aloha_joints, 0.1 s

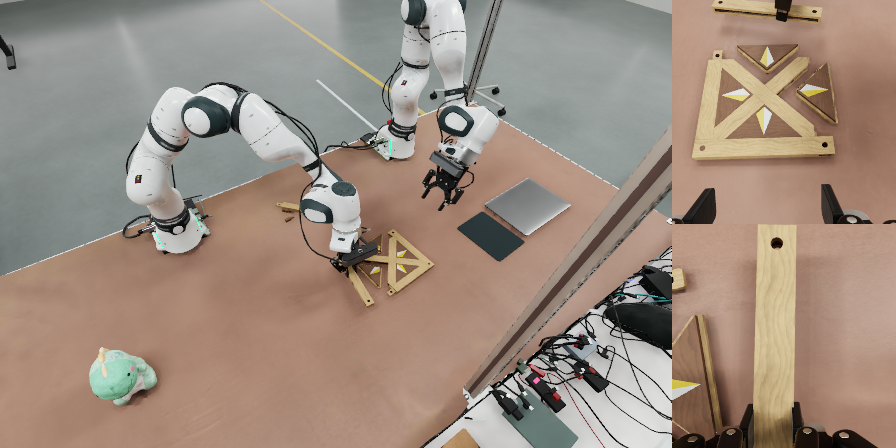R joints 68 36 -24 -110 15 150 41, 479 -79 50, 16 1 -99, -7 -100 -2, 29. L joints 30 -1 -51 -141 -57 143 110, 459 276 178, 5 -56 -83, -100 -10 0, 75. Camera 1061 -512 1104, -56 36 -75, 53 85 1
[0.524, -0.011, -0.886, -2.466, -0.990, 2.489, 1.924, 0.84, 1.184, 0.630, -0.426, -1.917, 0.254, 2.609, 0.713, 0.32]

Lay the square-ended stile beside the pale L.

[0.524, -0.011, -0.886, -2.466, -0.990, 2.489, 1.924, 0.85, 1.133, 0.654, -0.376, -1.886, 0.246, 2.614, 0.548, 0.00]
